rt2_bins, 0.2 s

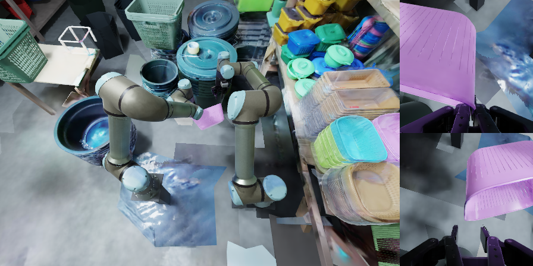R 677 -83 663, -26 -1 -97, -29 95 7, 39. L 518 98 611, -9 -17 -98, -70 71 -6, 3. Camera -162 32 1639, 47 1 -88, 6 -100 2

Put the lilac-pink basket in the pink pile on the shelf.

0 125 128 125 128 128 128 138 128 128 128 128 128 128 255
